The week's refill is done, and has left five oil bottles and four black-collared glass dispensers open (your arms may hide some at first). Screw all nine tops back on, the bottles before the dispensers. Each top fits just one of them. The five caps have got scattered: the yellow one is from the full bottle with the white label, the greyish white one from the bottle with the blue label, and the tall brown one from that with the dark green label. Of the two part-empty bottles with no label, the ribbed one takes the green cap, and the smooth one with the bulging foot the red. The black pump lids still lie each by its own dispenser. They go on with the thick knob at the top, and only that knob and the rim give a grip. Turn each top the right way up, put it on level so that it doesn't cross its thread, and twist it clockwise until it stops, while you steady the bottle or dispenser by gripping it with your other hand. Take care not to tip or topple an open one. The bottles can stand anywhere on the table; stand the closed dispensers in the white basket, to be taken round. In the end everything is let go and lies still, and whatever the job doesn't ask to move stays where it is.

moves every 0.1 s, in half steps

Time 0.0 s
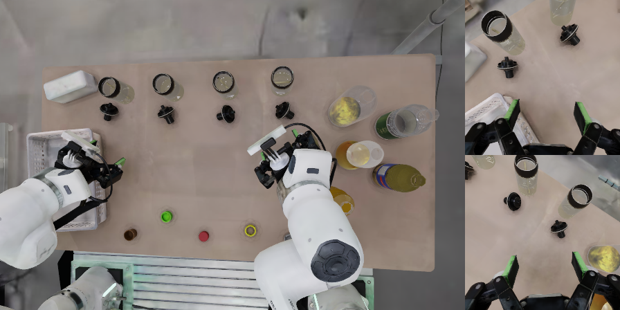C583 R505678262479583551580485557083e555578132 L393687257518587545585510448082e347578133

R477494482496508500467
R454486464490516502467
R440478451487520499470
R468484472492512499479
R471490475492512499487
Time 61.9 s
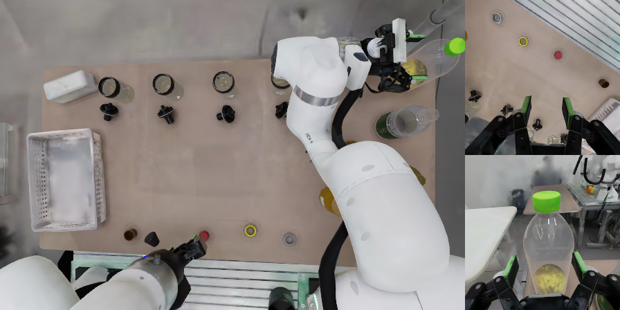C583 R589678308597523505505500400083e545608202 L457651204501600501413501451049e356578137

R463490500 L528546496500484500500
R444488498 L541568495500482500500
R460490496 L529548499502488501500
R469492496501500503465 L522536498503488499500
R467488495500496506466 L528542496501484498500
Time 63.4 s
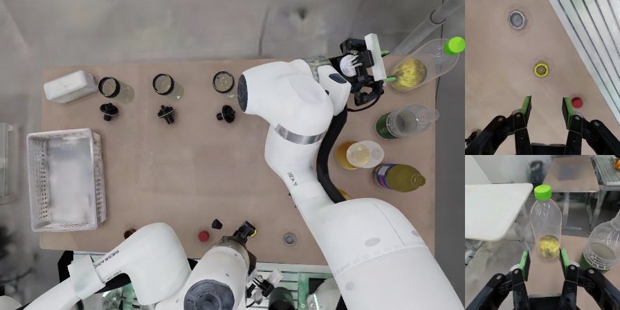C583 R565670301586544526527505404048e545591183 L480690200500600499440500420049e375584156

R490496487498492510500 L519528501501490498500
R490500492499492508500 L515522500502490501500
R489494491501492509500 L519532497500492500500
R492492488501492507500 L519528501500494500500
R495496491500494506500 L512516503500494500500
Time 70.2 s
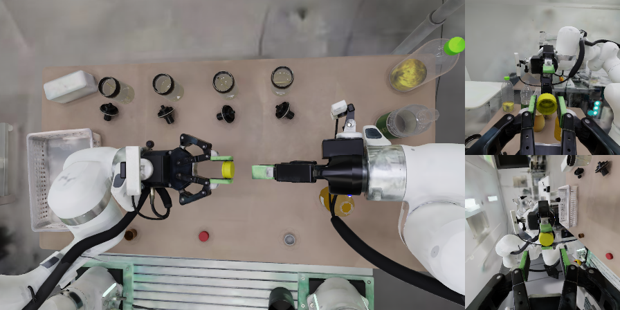C583 R493632246401516499516599499048e624619147 L483634246599483499499499400031e362582160

L500496504
hold
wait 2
R472508506
R443516511
R441518512498502499500
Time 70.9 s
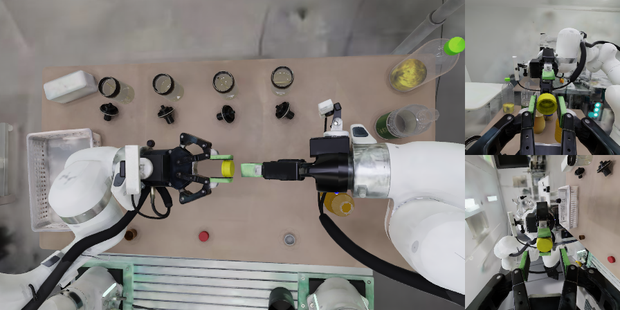C583 R489633246401516499516599499048e623618151 L483633246598482500499499400031e362582161

R458510508
R480502502
R482504497
R478504500
R491502501
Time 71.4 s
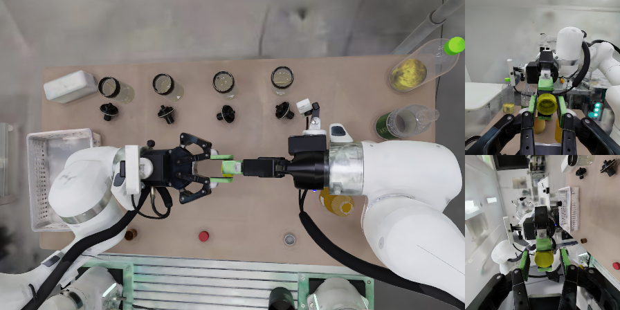C583 R480635247401517500517599498048e620617158 L483633246598482500499499400031e362582161

hold
R503500499499500502460
R502500496499498502460
R501500498502498501460
R501498498502500501463
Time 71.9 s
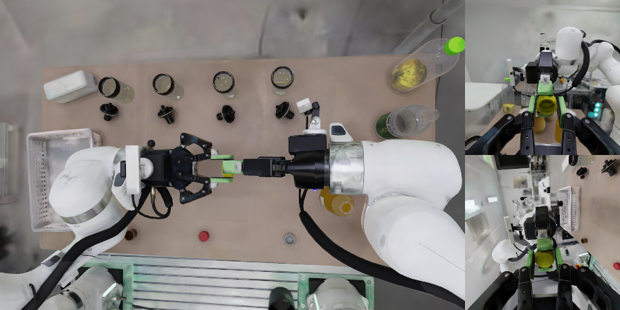C583 R480635247401516499516599498032e620617158 L483633246598482500499499400031e362582161

R500500500500500500469
R500500500500500500469
R500500500500500500469
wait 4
L500500500500500500516
L500500500500500500517
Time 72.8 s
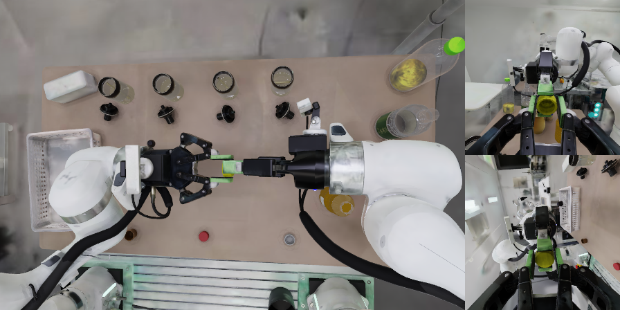C583 R480635247401516499516599499032e620617158 L483633246598482500499499400034e362582161

L500500500500500500516
L500500500502500501511
hold
hold
hold
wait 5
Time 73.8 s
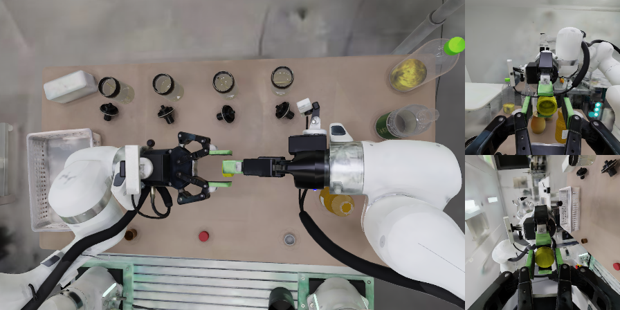C583 R480635247401516499516599498032e621617158 L483633246598483500499499400048e362582161

R528496490503496497490 L495518496500504504534
R556490480505494493490 L491538490501506507534
R571488475506492492490 L490542492500508506532
R552500474510488487490 L515544491502510505523
R524512478513484484490 L537548489503512508515
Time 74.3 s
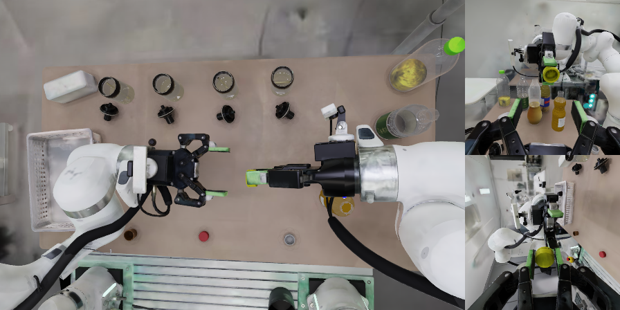C583 R492634243403522494522597506032e622616147 L483642244599488493493500400079e363584165

R518516484514484482490 L551554491502512510506
R526512485513484484490 L550554490502510512500
R532514481513484484490 L547552491502510512500
R532514481511484483490 L548552490502512510500
R529514482512484481490 L550554490502512510500
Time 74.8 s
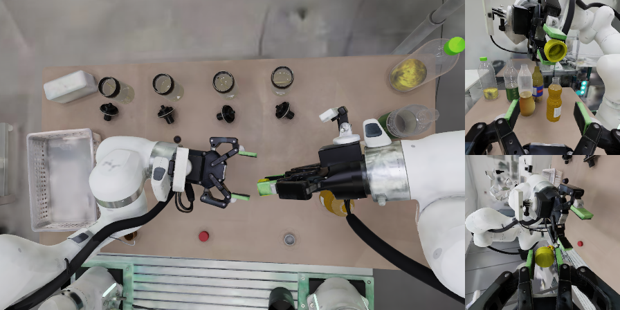C583 R497636239408535484532593520032e620613146 L494655241599497484484501401082e368589174

R529512482514484482490 L547554491502512510500
R529512482514484482490 L546552489502512512500
R530514480514484482490 L548552490502512512500
R529514482514484482490 L549554492502510512500
R529514482514484482490 L550554490502510510500
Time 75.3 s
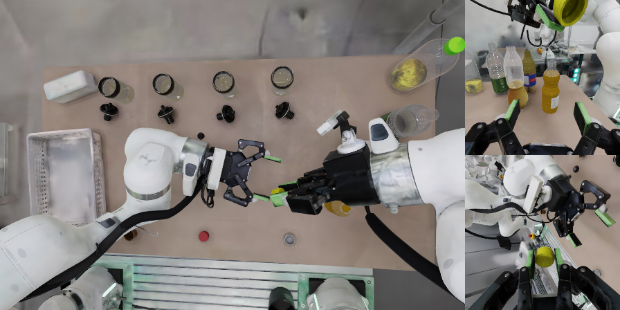C583 R504639234418552476541583539032e618610144 L507671237596508473473501404082e377598183

R531514483514484482490 L548552490502512510500
R531514483513484484490 L547552491502512512500
R528512484511486485490 L544548494502510510500
R520508489507492488490 L530530495501506507500
R516508492506494490490 L521524496500506504500
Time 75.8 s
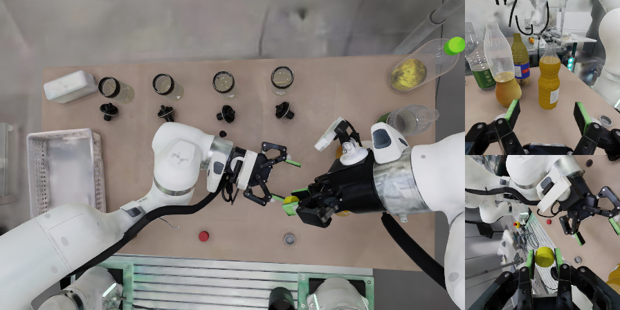C583 R510641230427563473544574551032e617608143 L517681235593516466465501406082e384606188

R516508492506492490490 L519522497500506504500
R517510490506492492490 L524528495500506504500
R514506493505494493490 L521524496500504504500
R511506494505496493490 L514514497
R510506496505496493490 L512510498501502503500
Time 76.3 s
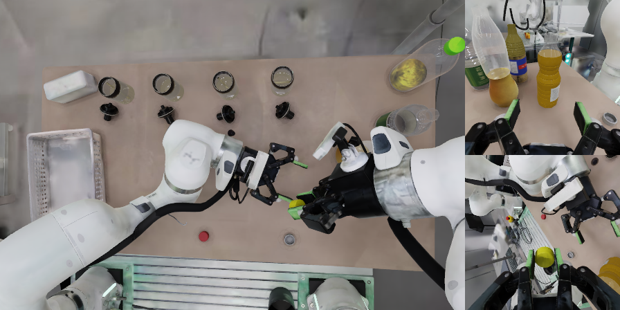C583 R513642229432568472545569557032e616608142 L521686234590520462461501408082e387610190

R510504496502496494490 L512514498501504503500
R510506496502496494490 L512514498
R510506498502496494490 L512512498499502502500
R508506497502498494490 L510510496498502504500
R505504498 L507504499
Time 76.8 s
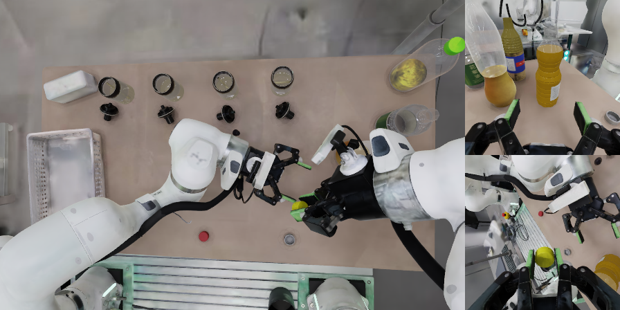C583 R514643228435570472545566560032e616607142 L523689233589522460459500409082e389613191

R505504498
R505504498
R504504500
R503504499
R503504499
hold
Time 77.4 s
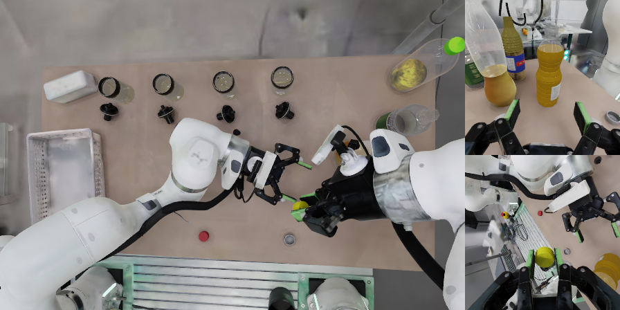C583 R514643228435571472546566560032e616607141 L523690233589522460459500409082e390613191

hold
hold
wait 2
L526506485
L552510470
L567514465
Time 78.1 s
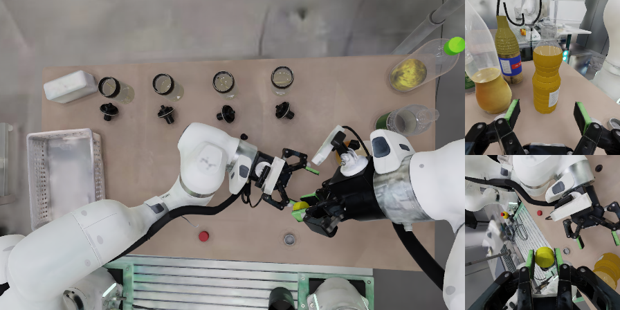C583 R514643227436571472546565560032e616607141 L530691229589522459458500409082e393615190

L560506475
L548500483
R520506489508490490490 L546500482
R537512479517480479490 L548504479
R546512472522476474490 L538502488
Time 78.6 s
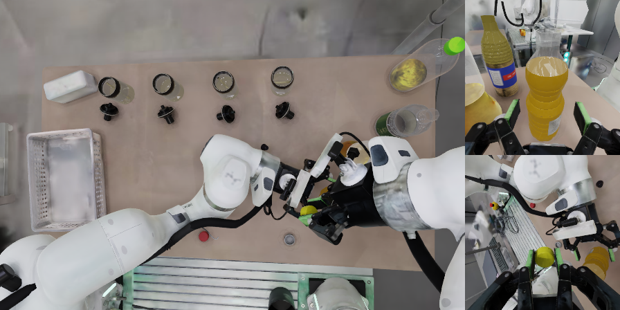C583 R518645225443577472546558567032e615606140 L542691223589522460459500409082e399620189

R541512474520476478490 L524500495
R540516476520476478490 L509500499
R539516475520476478490
R540512471520478478490 L500500500500500500460
R542514472520478478490 L500500500500500500460
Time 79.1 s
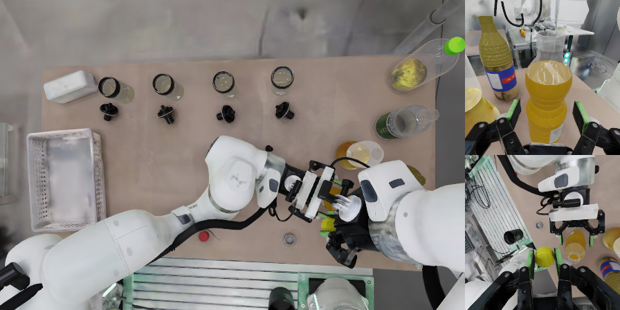C583 R529649219467592478538535586032e615606134 L545691223589522460459500409080e401622188

R543514475520476478490 L500500500500500500460
R541514474520476478490 L500500500500500500460
R539514475520476478490 L502494490500500500460
R539514473522476479490 L502488479500500500460
R539516473522478479490 L503488456500500500460
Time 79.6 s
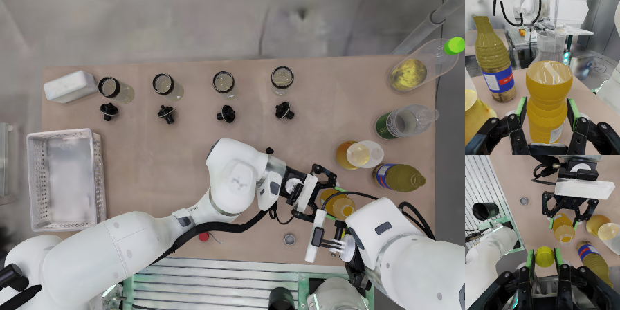C583 R539652213491599490522511597032e616609126 L545691221589522460459499409061e401622188

R538514477519480480490 L504488450
R526510485512486488490 L504492460
R509512495504494495490 L503494471
R500516500 L501494477
R499520502 L503494473
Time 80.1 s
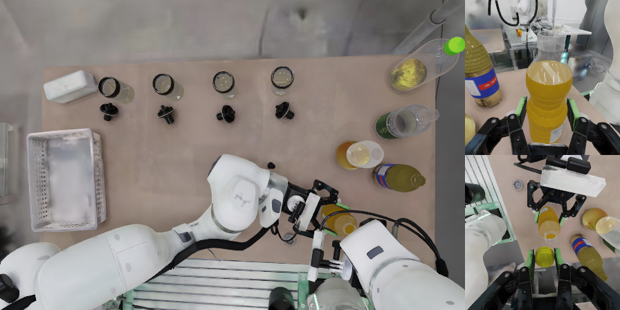C583 R544655209502600499513501599032e618613120 L546691211589523460459499409061e400618185

R499516502 L502494479
R500514500 L502494490
R500514500 L499496497
R499516502 L500498500
R499516502 L500500500
